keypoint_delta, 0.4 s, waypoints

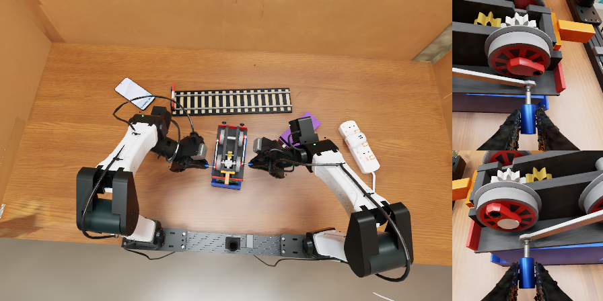R 94 776 209, -79 61 0, 13 18 98, 11. L -67 774 207, 76 61 -22, -14 -18 -97, 11. Camera 901, 1 95 31, 100 -1 0

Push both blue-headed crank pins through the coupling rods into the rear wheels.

R499492495502502514499498493 L500496498503503511499499490
